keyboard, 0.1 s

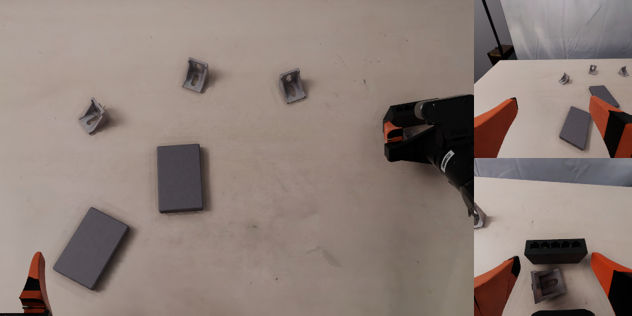R 293 853 398, -15 65 75, 98 1 19, 100. L -292 700 137, 0 31 95, 100 0 1, 100. Camera 899, 0 93 37, 100 0 0

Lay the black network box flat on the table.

R> a1 f3 w2 L> d3 f1 w5 k2 e1
